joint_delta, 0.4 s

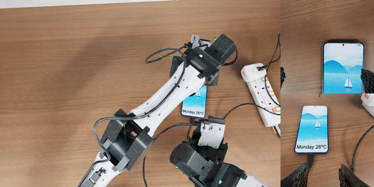R joints 53 63 21 -18 50 50, 232 -154 95, 81 -21 -55, -23 -97 3, 35. L joints -48 148 142 -67 -16 -32, 419 -137 85, 41 -3 -91, -21 -98 -6, 89. Camera 44 44 906, 35 -2 -93, -6 -100 0

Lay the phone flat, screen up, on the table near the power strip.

R508495509495508508499 L499481520498504499501
